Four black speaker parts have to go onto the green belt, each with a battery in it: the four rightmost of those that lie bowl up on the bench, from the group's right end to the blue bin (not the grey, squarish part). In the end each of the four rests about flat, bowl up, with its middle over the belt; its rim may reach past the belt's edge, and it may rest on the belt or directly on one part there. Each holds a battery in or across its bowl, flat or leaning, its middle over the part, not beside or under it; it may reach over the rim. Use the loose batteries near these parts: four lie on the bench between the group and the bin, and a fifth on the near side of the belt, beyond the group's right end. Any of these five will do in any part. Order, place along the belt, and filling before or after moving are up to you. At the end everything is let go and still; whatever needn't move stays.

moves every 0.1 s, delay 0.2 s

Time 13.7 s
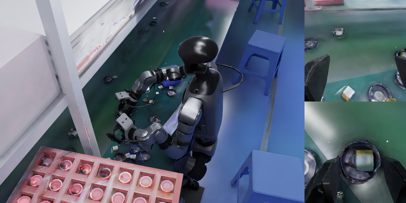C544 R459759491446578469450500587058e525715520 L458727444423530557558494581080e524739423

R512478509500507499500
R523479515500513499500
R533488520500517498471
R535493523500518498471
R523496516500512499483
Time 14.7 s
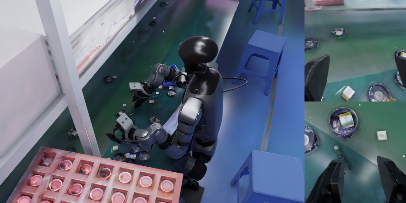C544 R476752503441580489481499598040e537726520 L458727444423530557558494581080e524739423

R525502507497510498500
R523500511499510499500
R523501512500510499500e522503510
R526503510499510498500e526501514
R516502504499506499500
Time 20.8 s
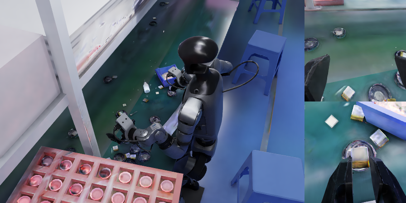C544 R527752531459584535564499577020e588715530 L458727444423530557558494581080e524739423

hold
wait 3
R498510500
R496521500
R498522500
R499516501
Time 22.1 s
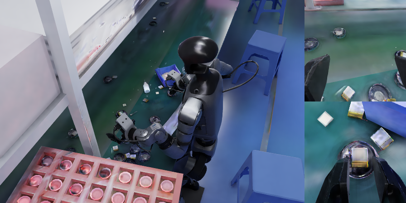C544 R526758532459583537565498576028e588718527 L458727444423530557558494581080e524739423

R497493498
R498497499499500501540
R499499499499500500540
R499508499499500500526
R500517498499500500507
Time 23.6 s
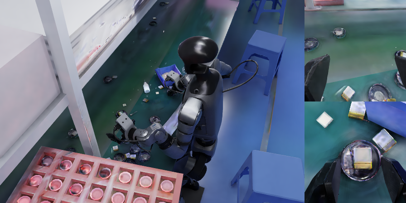C544 R524758532459583538565498576048e585718529 L458727444423530557558494581080e524739423

R473503475498499497490
R473506481499500496490
R472509484498501495490e434466525
R474512485497503494490
R474513488498503494490
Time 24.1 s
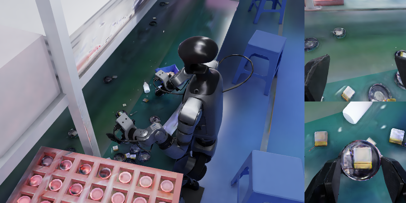C544 R509752525454580538563499578048e564719537 L458727444423530557558494581080e524739423

R469509491499502496490
R466505494
R461502498e474505485
R459500500e476504483
R460498502
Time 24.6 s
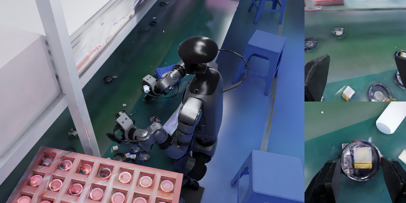C544 R494756519460584536564498577048e543714536 L458727444423530557558494581080e524739423

R471495503
R476496503
R476495503
R475494503
R478494503e491504489
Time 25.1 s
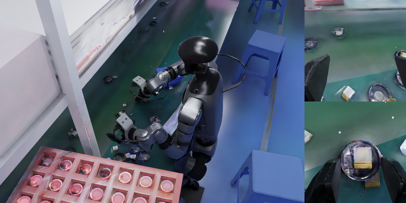C544 R482757519461585536564497577048e536716531 L458727444423530557558494581080e524739423

R482494501e493506488
R483494502
R485493505
R485494502
R484492500e493503490
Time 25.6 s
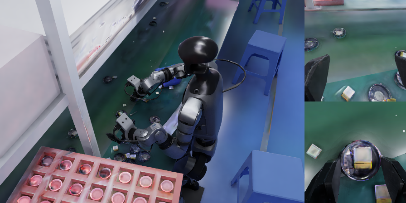C544 R476758520462585536564497576048e533717527 L458727444423530557558494581080e524739423

R486492500e495505489
R490493501
R493493503
R494494499
R495494498
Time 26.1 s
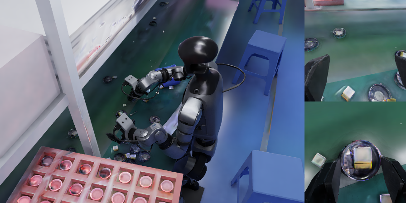C544 R473757521461585536564497577048e531719524 L458727444423530557558494581080e524739423

R495494498
R495494498
R496496499
R498498500
hold
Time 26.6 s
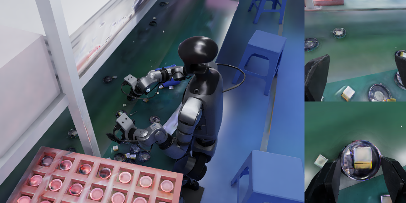C544 R472756520460584536564498577048e531718524 L458727444423530557558494581080e524739423

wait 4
R500505500
R500511500
R500513500
R502514500
R502510500500501499514e504509493
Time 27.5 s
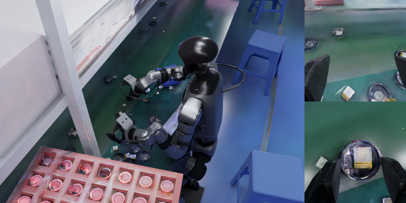C544 R471757520459584536564498577048e531719523 L458727444423530557558494581080e524739423

R502506500500501500513e504509493
R502493502500500500511
R502481504
R516481502500502499500
R529484502499504500500
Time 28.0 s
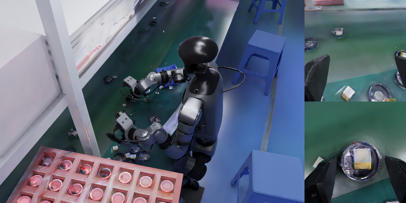C544 R471758521459583537564498576060e532720522 L458727444423530557558494581080e524739423

R532490502499504500500e518495523
R534493502499504501482
R539500501499505500482
R544507495497505498490
R545508496497506498500
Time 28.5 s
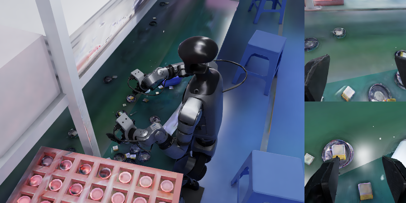C544 R482750525459581542569497572048e537716531 L458727444423530557558494581080e524739423

R544504500498507498500
R544504502498507497500
R546506505498509496500
R548508509498512496500
R548509512498513496500
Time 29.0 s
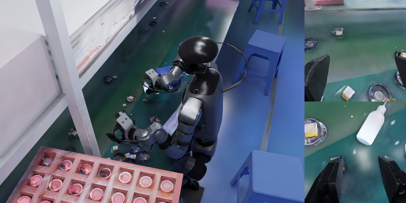C544 R498750525460580544574500567043e541704540 L458727444423530557558494581080e524739423

R548511519498517495500
R544509523498519496500
R533507518499515496500
R527506517499514497500
R523505517499514497500
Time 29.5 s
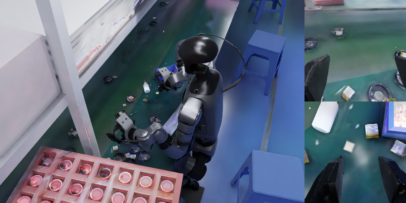C544 R515751530471582549586500551043e536693540 L458727444423530557558494581080e524739423

R522505517499514497500
R517505511499509497500
R514504509499508498500e516504507
R514504509499508498500e518505507
R512503509500507498500
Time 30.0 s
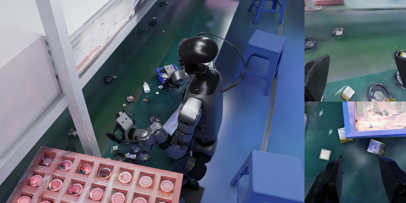C544 R521752535480583552593499537043e539692542 L458727444423530557558494581080e524739423

R508502508500505499500
R510503508500506498500
R513504509500507497500
R513505507499506497500e515504504
R512504506500505497500e514504504
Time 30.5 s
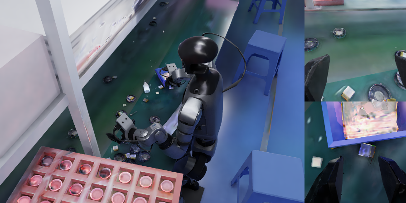C544 R524752538485584553596500528043e544693544 L458727444423530557558494581080e524739423

R508503503500502497500
R502501502
R505503503
R507503503
R507503503
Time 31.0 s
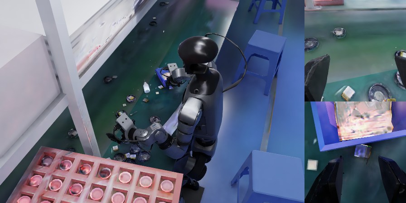C544 R526752539488584552597499524043e548694545 L458727444423530557558494581080e524739423

R506503502
R504502502
R502501501
hold
hold
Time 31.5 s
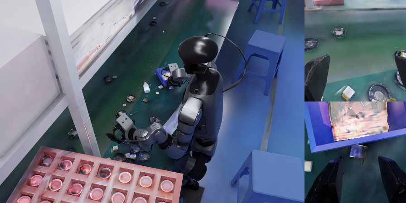C544 R527753540490584553597497523043e548694545 L458727444423530557558494581080e524739423

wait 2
R498508503
R496515505
R494517506
R491514506
R491510504
R493508501
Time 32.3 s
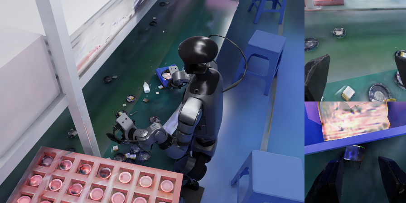C544 R529758541492585552597496522043e552698545 L458727444423530557558494581080e524739423

R495504500500500502460
R498503499500500501460
R502502499500500499472
R502502498499500499476
R503491490499495499476
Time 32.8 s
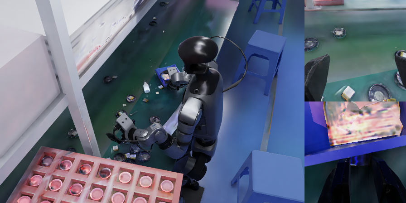C544 R526760542489584553597499522025e553701544 L458727444423530557558494581080e524739423

R504479481499491498476
R499478477500483500490
R497485479500480500490
R502496482500479498490
R495497482499476499490
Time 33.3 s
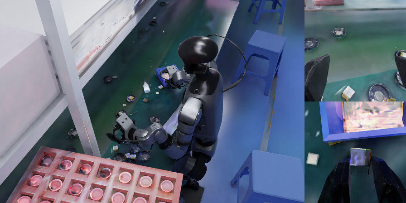C544 R525755537482584551594499535025e550697545 L458727444423530557558494581080e524739423

R492497482499476500490
R491497480500475500490
R491498478500475501490
R490497477500475501490
R490497475500476501490
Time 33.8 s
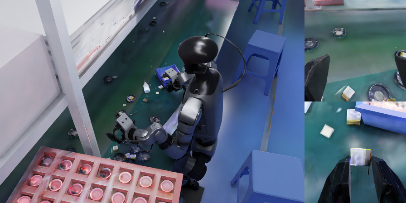C544 R524754531469585544579497561025e551695545 L458727444423530557558494581080e524739423

R490497473500476501490
R489498470500475502490
R489497468500475502490
R489497466500475502490
R489497466500476502490e488506496
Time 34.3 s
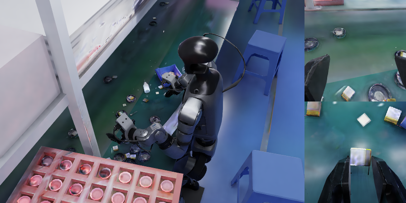C544 R518754521454584529550497587025e548694544 L458727444423530557558494581080e524739423

R489497466500476502490e488506495
R487496465500476503490
R487497465500476503490
R488497467500477503490
R489498468500477502490
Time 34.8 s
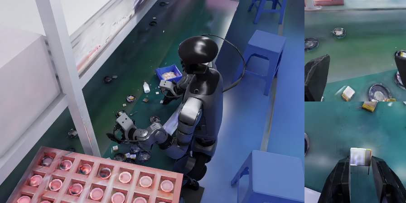C544 R512753507444582511516498599025e541696542 L458727444423530557558494581080e524739423

R489498468500477502490
R493498479500485501490
R494498482500486501490
R493498481499486501490
R492498479499485502490
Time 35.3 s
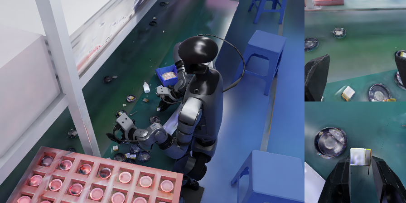C544 R507753495441580493485498599025e533695538 L458727444423530557558494581080e524739423

R495498486500491501490e495500496
R496497488500493501490
R496497488499493501490
R495497488499492501490
R495497489499493502490
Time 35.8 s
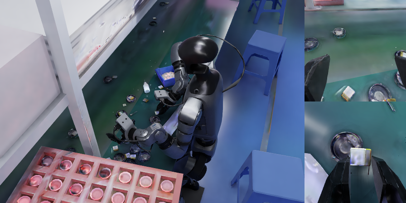C544 R505753489442580483470498595025e530694536 L458727444423530557558494581080e524739423

R495497489500493501490
R496497489500493501490
R495496489500493501490
R497497493499496501490
R497497495
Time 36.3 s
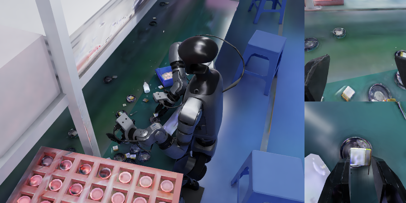C544 R504753485444580477461498592025e528693535 L458727444423530557558494581080e524739423

R498496497
R497496497
R498496497
R498496497
R499497498
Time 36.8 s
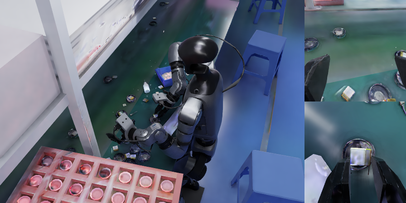C544 R503753484444579476459499591025e528693534 L458727444423530557558494581080e524739423

R500498498
hold
hold
hold
hold
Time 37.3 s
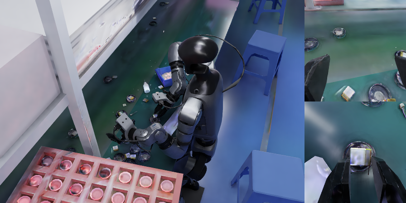C544 R503752483444579475458499591025e527693534 L458727444423530557558494581080e524739423

R498510499
R496520499
R495520500
R495513502
R497506502500500501514
R499503502500500501505
R500496501
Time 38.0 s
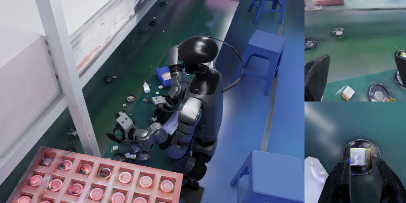C544 R502757482444579475458499591025e527697533 L458727444423530557558494581080e524739423

R500490502
R499490500
R497493500
R498498500500501499539
R499500500500500500539e503503502
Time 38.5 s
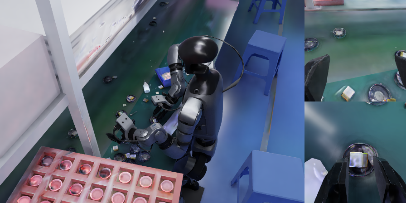C544 R501755482444578474457499590029e527695533 L458727444423530557558494581080e524739423

R500509500500500500525e504511502
R499516501500500500506
R496516502
R497512501
R499508501501501501460
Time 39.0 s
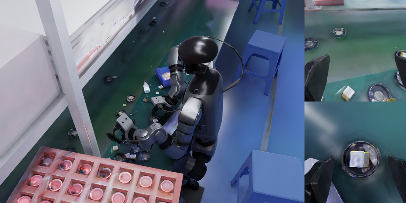C544 R501758482444579474458500591067e527698533 L458727444423530557558494581080e524739423

R499504501500501501460
R499502502500501501460
R499502502500501500460
R499483503501501500460
R499464503501501500460
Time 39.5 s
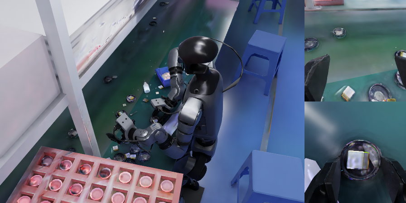C544 R501760481444579474457499590048e528699533 L458727444423530557558494581080e524739423

R498452506e510464513
R498454511e518462516
R492471521499500498490
R488486526498500499490
R484499532
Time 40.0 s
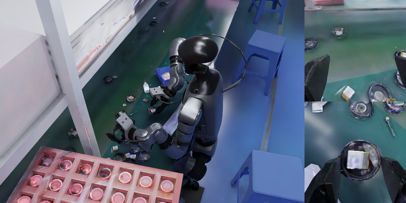C544 R498744487442578477459497591048e531687537 L458727444423530557558494581080e524739423

R480500535500501499490
R479500536501501500490
R479500538
R478500540501502501490
R477500540
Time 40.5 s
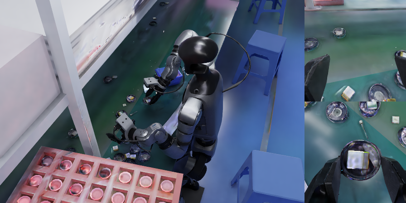C544 R493742499444579476460500592048e541680542 L458727444423530557558494581080e524739423

R476499541501502501490e508504503
R476498542501503501490e505506503
R475497542501503501490
R474494541501503502490
R475498542501503502490
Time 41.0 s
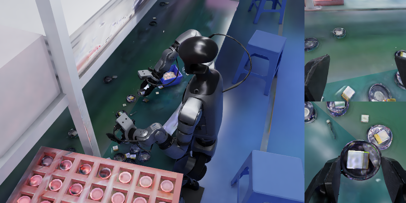C544 R485744517444580477462501593048e545681543 L458727444423530557558494581080e524739423

R476502541501503502490
R478504540501503501490
R484501530501503502490
R490506520501503502490
R494512511
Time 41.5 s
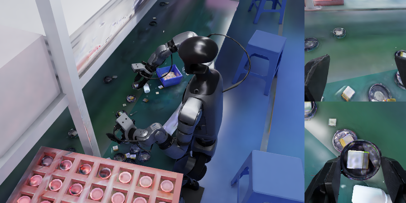C544 R476746532444580478464500593048e542683542 L458727444423530557558494581080e524739423

R495514508
R494510508500502503490e499513500
R494507507500502503490e500511501
R494503506501501503490
R492500505501501503490
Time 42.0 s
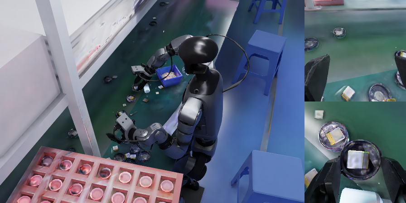C544 R476752534444580478465501594048e540687542 L458727444423530557558494581080e524739423

R494502506
R495503506
R495503506
R495500505
R495498506
